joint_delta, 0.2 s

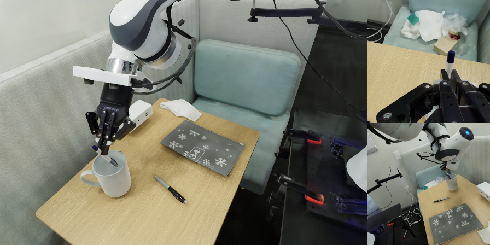R joints -38 55 53 -102 12 138 72, 628 235 199, -8 77 -64, 99 11 0, 9. Camera 308 478 604, 29 -68 -67, -92 -39 0

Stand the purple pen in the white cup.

R528549468544493512487491
